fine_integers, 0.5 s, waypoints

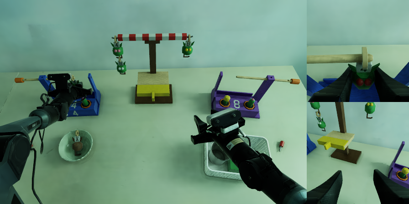R 331 -166 218, 87 33 -38, 35 -93 0, 53. L 547 320 118, 88 3 -47, 3 -100 0, 36. Camera 16 -12 766, 56 1 -83, 0 -100 -2
33074,-16608,21842,-24146,-4470,-16238,5325,54659,32019,11751,-26752,-420,-16086,3587

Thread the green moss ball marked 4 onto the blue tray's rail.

33115,-16668,21830,-24094,-4477,-16235,5442,54310,36155,11761,-26772,-308,-16033,2906
